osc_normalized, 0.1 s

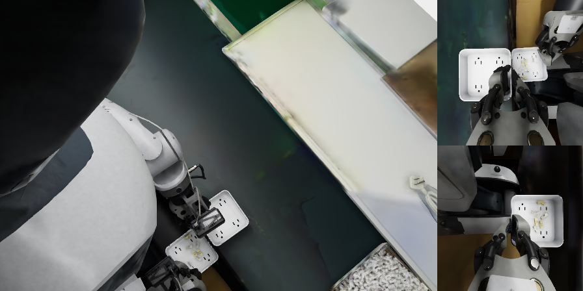R 30 -162 -27, 0 69 -73, 100 1 1, 2. L 144 -126 37, -4 -69 -72, -100 5 0, 2. Camera 140 -195 970, 17 22 -96, 79 -61 0

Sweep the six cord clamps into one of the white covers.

[-0.023, -0.030, 0.078, 0.000, 0.000, 0.000, 1.00, 0.023, 0.081, 0.004, 0.003, -0.002, 0.018, 1.00]
